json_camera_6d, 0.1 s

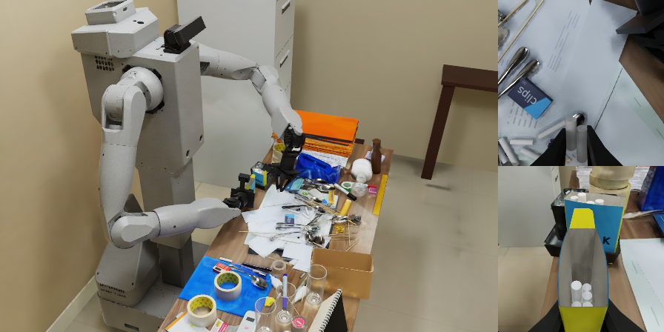R 1 109 2092, 33 -27 91, 94 19 -28, 25. L 126 89 1983, -24 92 32, -58 -40 71, 17. Camera 1310, 0 -83 -56
{"right": {"position": [0.001, 0.109, 2.092], "rotation": [0.098, -0.944, -0.314, 0.940, 0.191, -0.282], "gripper": 0.025}, "left": {"position": [0.126, 0.089, 1.983], "rotation": [-0.777, 0.017, -0.629, -0.581, -0.402, 0.708], "gripper": 0.017}}

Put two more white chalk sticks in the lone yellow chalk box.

{"right": {"position": [0.001, 0.109, 2.092], "rotation": [0.098, -0.944, -0.314, 0.940, 0.192, -0.283], "gripper": 0.022}, "left": {"position": [0.103, 0.076, 2.005], "rotation": [-0.664, 0.045, -0.746, -0.710, -0.350, 0.611], "gripper": 0.013}}
